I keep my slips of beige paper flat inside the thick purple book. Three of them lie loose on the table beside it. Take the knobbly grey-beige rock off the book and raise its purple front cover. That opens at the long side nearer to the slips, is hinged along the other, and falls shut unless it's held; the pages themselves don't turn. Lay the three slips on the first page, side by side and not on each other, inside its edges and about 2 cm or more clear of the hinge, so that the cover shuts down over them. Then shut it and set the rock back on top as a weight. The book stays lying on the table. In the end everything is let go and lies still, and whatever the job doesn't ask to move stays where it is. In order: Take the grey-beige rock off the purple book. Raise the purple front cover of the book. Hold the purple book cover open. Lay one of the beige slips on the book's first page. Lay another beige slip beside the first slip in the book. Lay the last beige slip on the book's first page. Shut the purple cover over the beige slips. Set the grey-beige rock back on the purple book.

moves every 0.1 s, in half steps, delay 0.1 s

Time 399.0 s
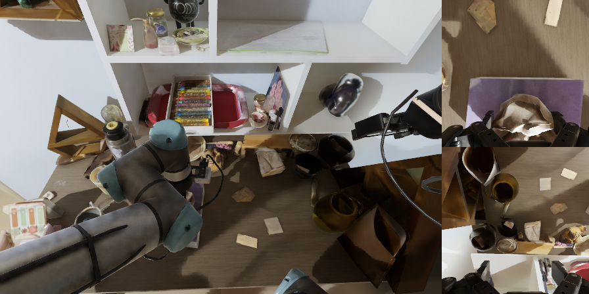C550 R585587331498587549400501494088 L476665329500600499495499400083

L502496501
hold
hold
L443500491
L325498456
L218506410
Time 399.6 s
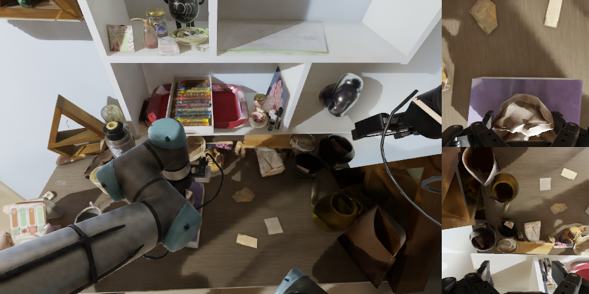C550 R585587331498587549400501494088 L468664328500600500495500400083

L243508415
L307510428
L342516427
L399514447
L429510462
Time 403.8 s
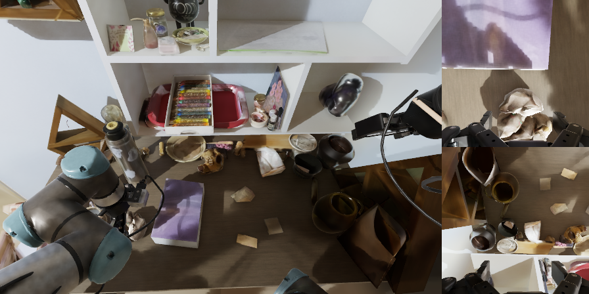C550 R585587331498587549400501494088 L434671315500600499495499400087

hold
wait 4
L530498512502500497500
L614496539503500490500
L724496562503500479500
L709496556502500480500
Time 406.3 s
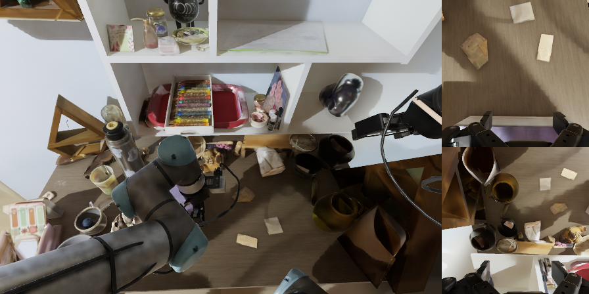C550 R585587331498587549400501494088 L493671324517598499495500400087

L500508500500500500460
L502514501500500500460
L503520499
L503524499500500500460
L501528498500500500460
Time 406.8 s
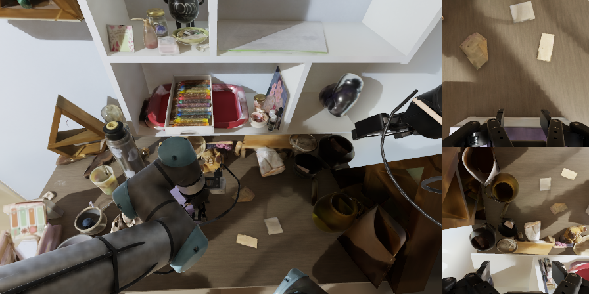C550 R585587331498587549400501494088 L493673324517598499495500400047

L498526499500500500460
L496524500500500500460
L493518501500500500467
L489514499500500500483
L488508500500500500492
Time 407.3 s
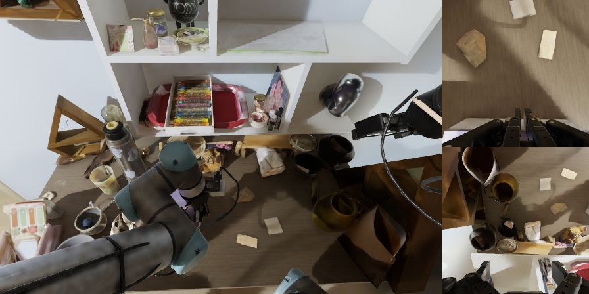C550 R585587331498587549400501494088 L493677324518598499495500400004

L487504499500500500493
L488498500
L491494500
L493488501
L493486501
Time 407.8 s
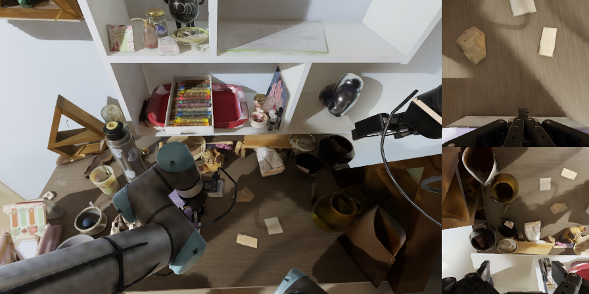C550 R585587331498587549400501494088 L492677324518598499495500400000

L493484501502500505500
L495482502501500510500
L493482501502500517500
L493482501502500522500
L493480501501500526500
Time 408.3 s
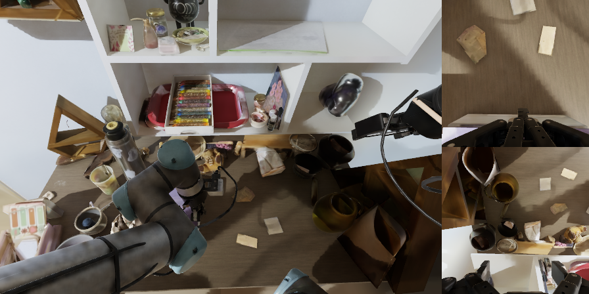C550 R585587331498587549400501494088 L491674324513599499495500400000

L491480500502500529500
L490478501503500531500
L490478501502500533500
L488476500504500534500
L488476500503500536500
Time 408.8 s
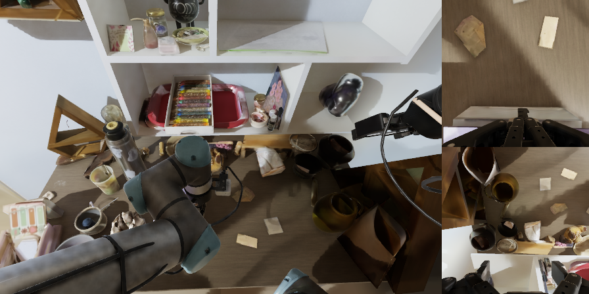C550 R585587331498587549400501494088 L490671324498600500495500400000

L487476499502500538500
L486476501502500540500
L484472500504500534500
L484470500508500527500
L483466497513500519500
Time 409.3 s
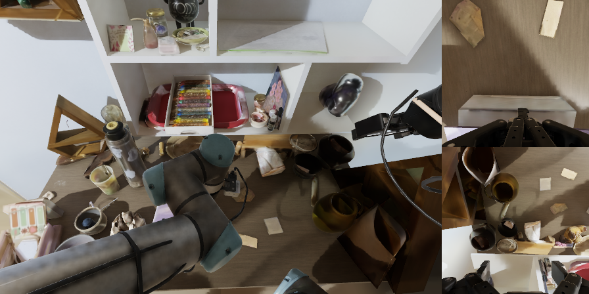C550 R585587331498587549400501494088 L488667324478598502495501400000

L481462496516500512500
L480458495518500505500
L478456494520500502500
L482466495516500500500
L482466492518500496500
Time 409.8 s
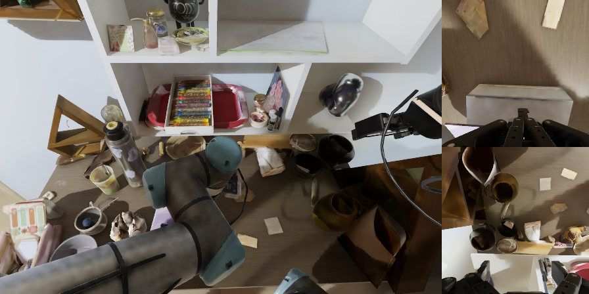C550 R585587331498587549400501494088 L485662323475596510494509401000

L481466489518502492500
L479466488519502487500
L478464485520502484500
L478464483521504482500
L478466483521504480500
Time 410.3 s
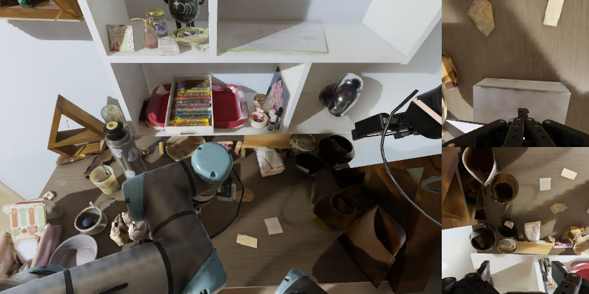C550 R585587331498587549400501494088 L482657321481596520494520402000

L476466482521504480500
L474466481522506478500
L472468480522506478500
L472468480522506478500
L470468481522506478500
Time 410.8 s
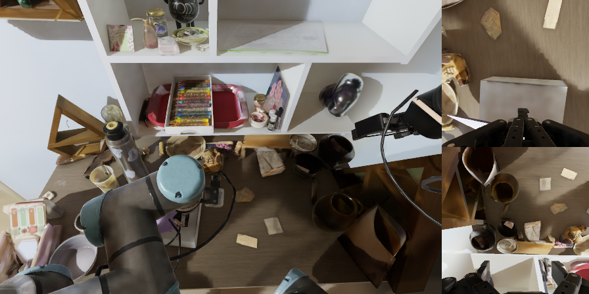C550 R585587331498587549400501494088 L478652319491595530494530405000

L470470481521506480500
L468472480522506481500
L468472480522508481500
L468474480521508482500
L467476481521508482500
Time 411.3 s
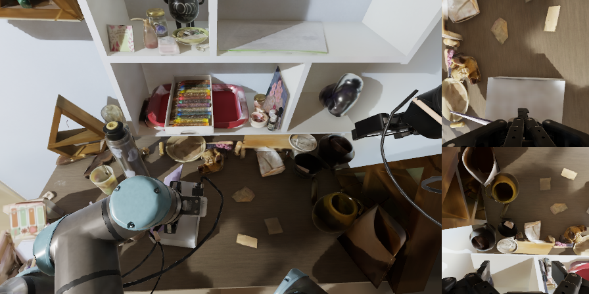C550 R585587331498587549400501494088 L473647315504591542495542409000

L467478481520508484500
L469480482520508484500
L472482484517506487500
L476486486516506488500
L477488487513504489500
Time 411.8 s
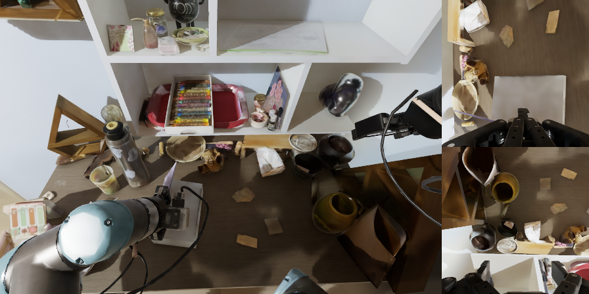C550 R585587331498587549400501494088 L469644313512586550495551414000

L477490487512504491500
L479490488512504491500
L480492491511504492500
L482492492510504494500
L483494493510504494500
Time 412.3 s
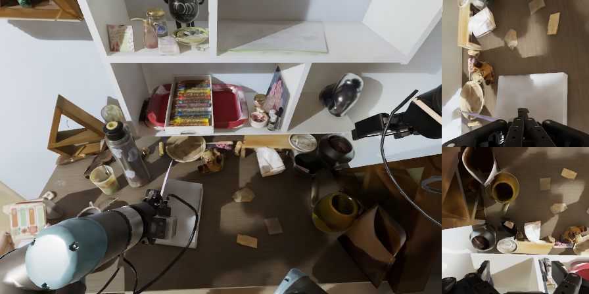C550 R585587331498587549400501494088 L466643311517582554496556417000

L483494493509504496500
L486494492507504495500
L488496493506502497500
L488496493506502497500
L490498494506502497500
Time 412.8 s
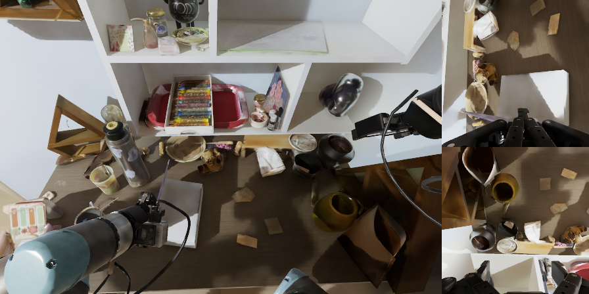C550 R585587331498587549400501494088 L464642310520579557495559420000

L489498496506502497500
L490498497
L492498498
L495498497
L495498497503502499500
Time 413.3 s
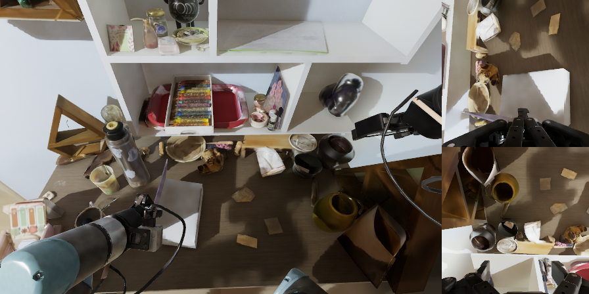C550 R585587331498587549400501494088 L463642310521578559496561421000

L493498496
L493498496504502497500
L493498496
L493498496504502497500
L492498498
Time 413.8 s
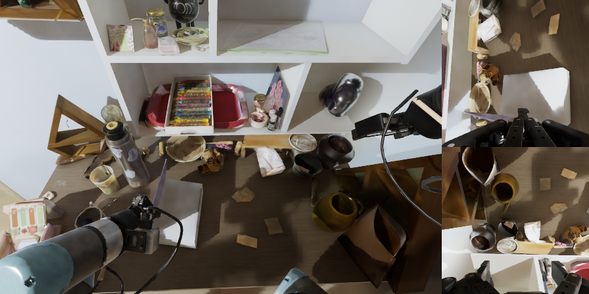C550 R585587331498587549400501494088 L462641309523577560495563422000

L492500498504500497500
L492500498504500497500
L495500497
L497500498
hold
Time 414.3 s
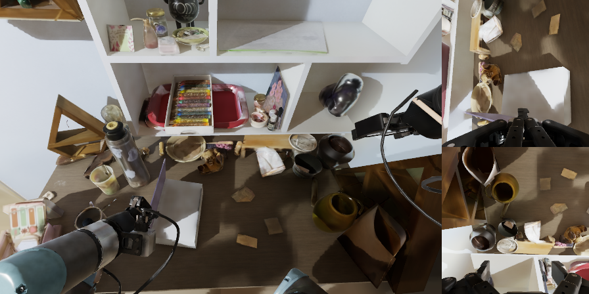C550 R585587331498587549400501494088 L461641309523575561496564423000

hold
hold
hold
hold
hold
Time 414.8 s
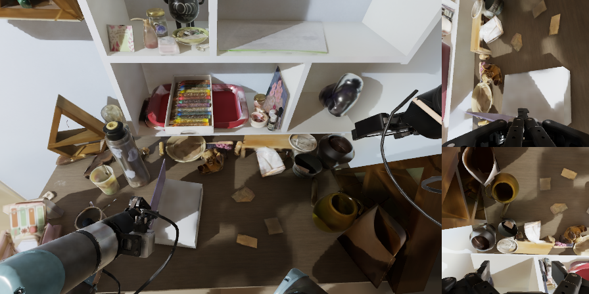C550 R585587331498587549400501494088 L461641309524575562496564423000

hold
R497514505498496499500
R485552519493484496500
R461612537485464494500
R428684551476442489500
R384754552469418482500
R398716539474430485500
R359760517470416481500
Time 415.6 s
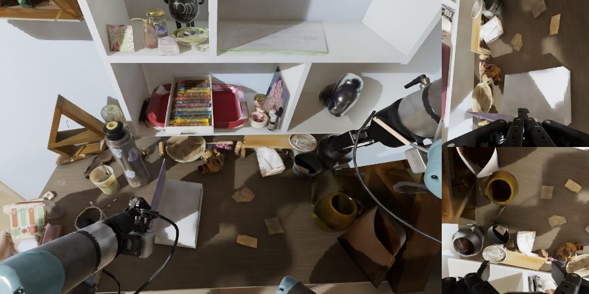C550 R576610338491592538405504468088 L461641309524575562496564423000

R391694503477438485500
R356740474472422480500
R388682471479440484500
R355728435475422479500
R388674442481440485500
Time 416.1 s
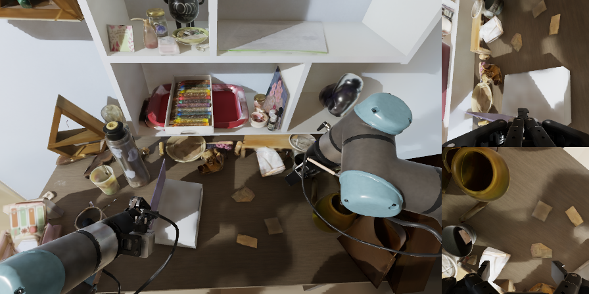C550 R557643337489597522424506436088 L461641309524575562496564423000

R367710402477424480500
R402658417484442484500
R392680382481430480500
R397682357481426478500
R421644380485440482500
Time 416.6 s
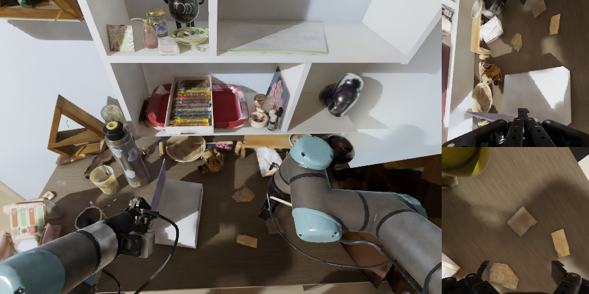C550 R540670323493599508451504413088 L461641309524575562496564423000

R433632375485442482500
R454600398487456486500
R471568426492468491500
R483542453494480494500
R491522474497490496500
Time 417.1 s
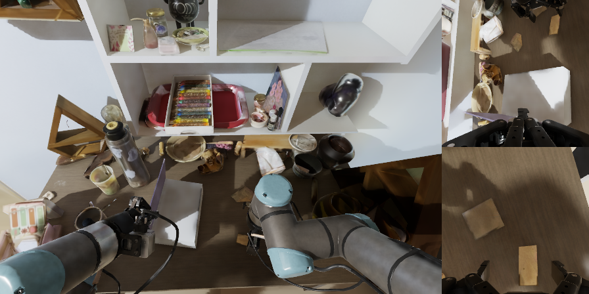C550 R531687307499600500475500403088 L461641309524575562496564423000

R496512486
R498506495
R499504497
hold
hold
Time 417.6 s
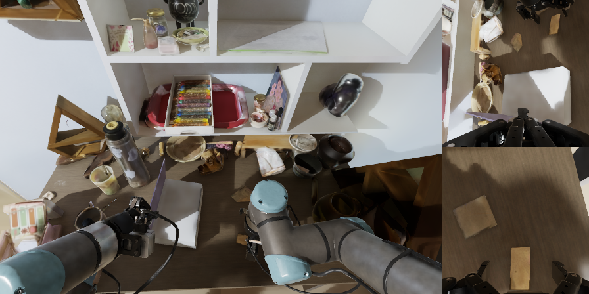C550 R531688306500600500477500403088 L461641309524575562496564423000

hold
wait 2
R500500500500500500460
R500502500500500500460
R500504500500500500460
R500506500
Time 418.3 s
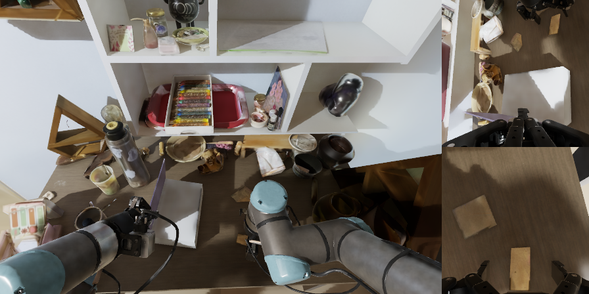C550 R531689306500600500476500403066 L461641309524575562496564423000

R500508500500500500467
R500508500500500500483
R499510497500500500493
R499510497500500500493
R499510497
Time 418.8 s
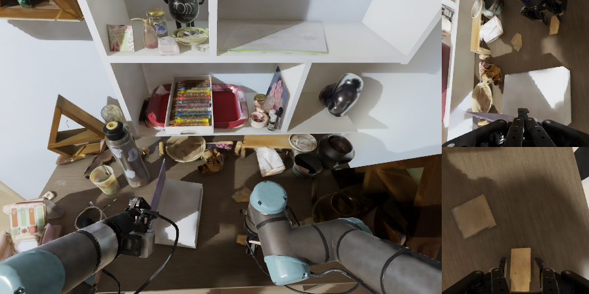C550 R531690306500600500476500403041 L461641309524575562496564423000

R498508499
R498508499
R500506500
R500504500
hold
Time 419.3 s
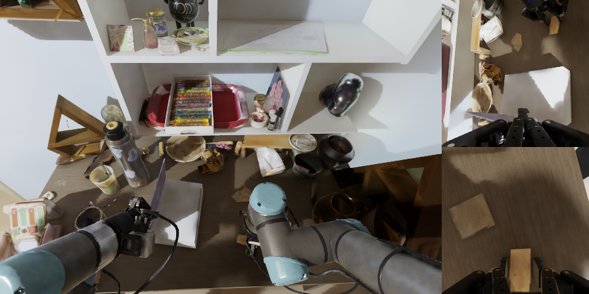C550 R531691306500600500476500403041 L461641309524575562496564423000

hold
hold
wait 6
R500500500500502500486
R500500500500502500486
R500500500500502500486
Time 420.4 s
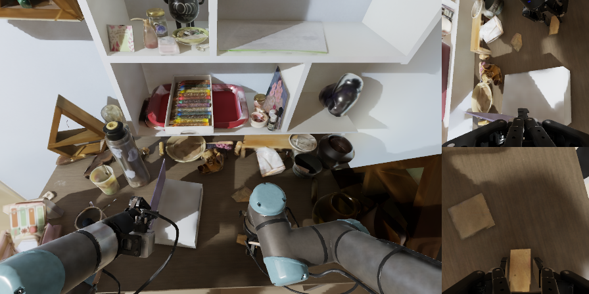C550 R531691306500600500476500403035 L461641309524575562496564423000

hold
R500494500
R500488500
R500488500
R499488502
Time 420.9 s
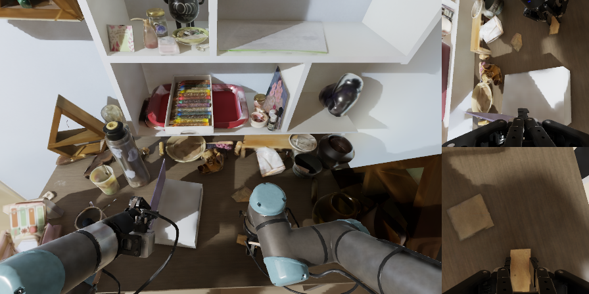C550 R531690305500600500476500403030 L461641309524575562496564423000

R499492502
R499494502
R499496502
hold
hold
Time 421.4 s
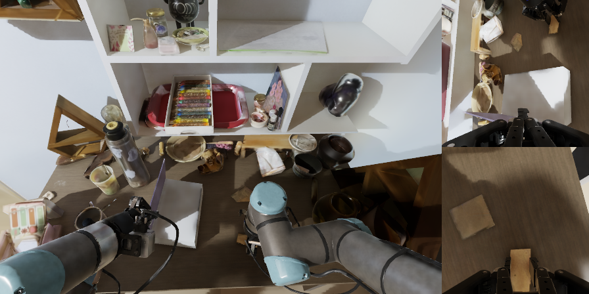C550 R531689306500600500475500403030 L461641309524575562496564423000

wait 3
R485494506500496500500
R444470519500490500500
R385438529500480500500
R321404528500472500500
R276378514500466500490
R314400503500474500490
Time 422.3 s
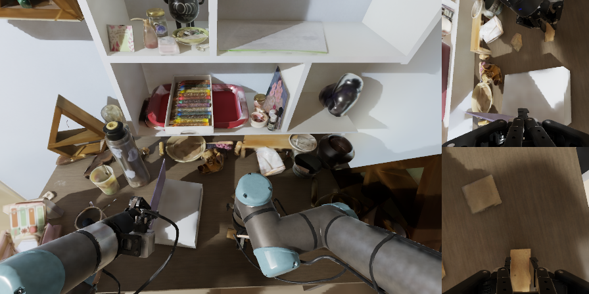C550 R512679310500600501486501401030 L461641309524575562496564423000

R316400484498474499490
R354420478498480499490
R396442481498486499490
R434464486500492500490
R465480489
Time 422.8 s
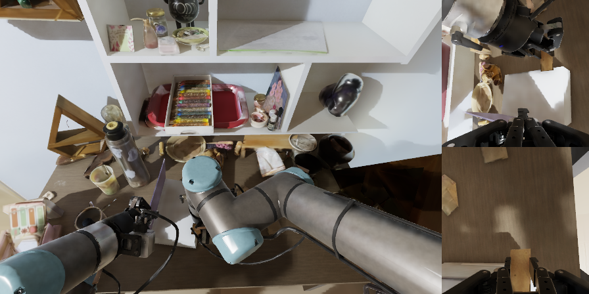C550 R492668308500600500496500400030 L461641309524575562496564423000

R482492495
R493496496
hold
hold
hold
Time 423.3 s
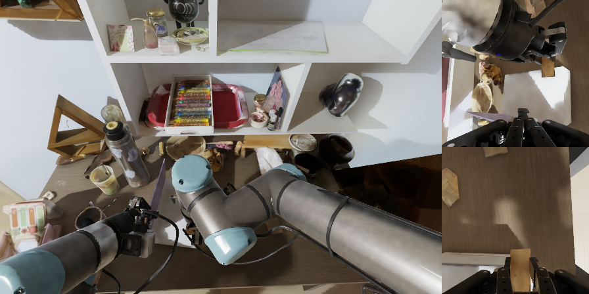C550 R490667307500600500496500400030 L461641309524575562496564423000

hold
R472514505500506500490
R418538507500514500490
R390552507500520500490
R403546505500516500490
R429536504500512500490
R458522501500506500490
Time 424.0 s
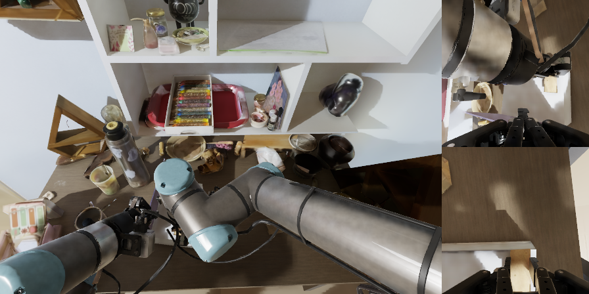C550 R478673308500600500489500401030 L461641309524575562496564423000

R478512502
R490506501
R496502500
hold
hold
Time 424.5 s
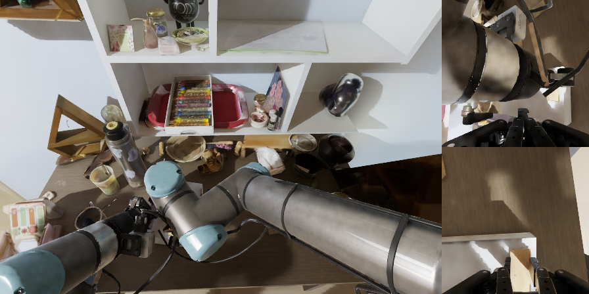C550 R476674308500600500488500401030 L461641309524575562496564423000

R502498501500500500540
R502498501500502500540
R502488501500500500540
R502478501500500500540
R507470499500500500536
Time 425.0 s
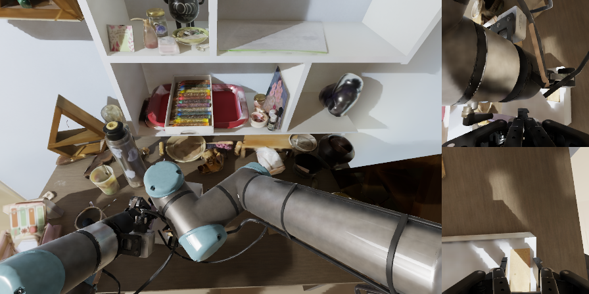C550 R476674308500600500488500401056 L461641309524575562496564423000

R514462499500500500520
R519458499500500500506
R519466499500500500507
R514474499
R509484500
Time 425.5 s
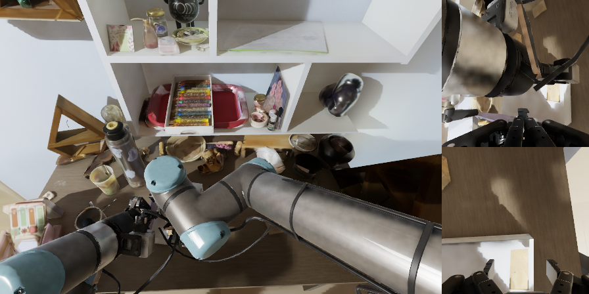C550 R478669307501600500488500401076 L461641309524575562496564423000

R504492500
R502496501
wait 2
R503500504
R508502511500496500500
R516508525500490500500
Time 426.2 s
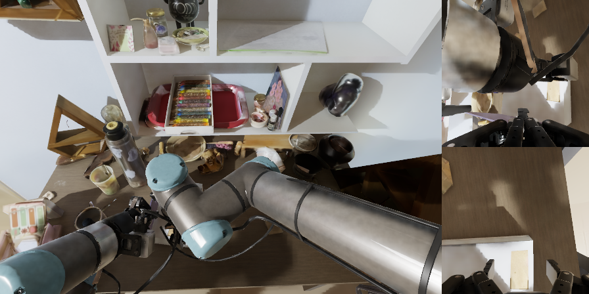C550 R479668308500600500488500401076 L461641309524575562496564423000

R528514541500484500500
R541522558500478500500
R555532570500472500500
R568538582498466499500
R580542591498460499500
